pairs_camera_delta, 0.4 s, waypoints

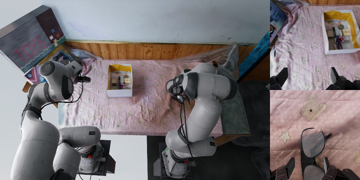R 379 63 1299, 0 55 84, 66 -63 41, 64. L -350 -58 942, 5 9 99, 100 2 -5, 89. Camera 1157, 1 -55 -84

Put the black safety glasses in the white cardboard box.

R: position x=-2 y=+10 z=+19 rotation rx=+0.1 ry=-0.1 rz=+0.0 grip=+1 | L: grip=+1
